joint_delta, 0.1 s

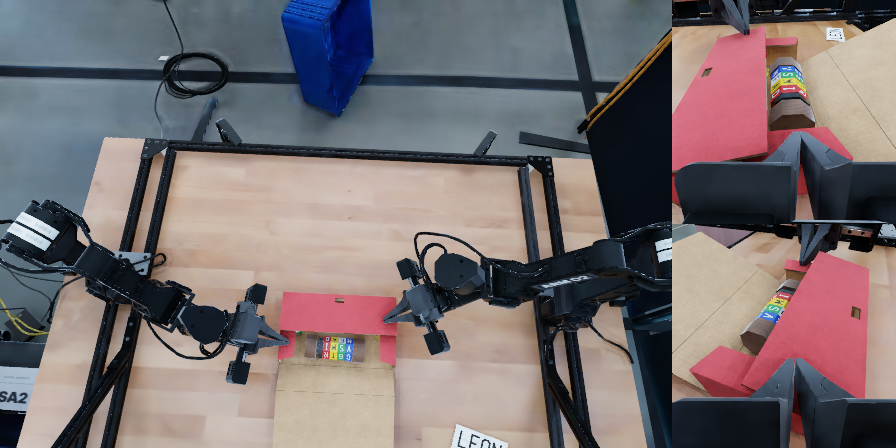R joints 0 85 23 31 -19 -12, -44 -99 79, -30 82 -49, 94 35 0, 0. L joints -22 91 17 49 -15 -7, -96 111 63, -10 -90 -43, -99 10 1, 0. Camera -224 7 992, 38 1 -92, 5 -100 1

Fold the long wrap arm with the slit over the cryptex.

R502518495517500501500 L500487508455502498500
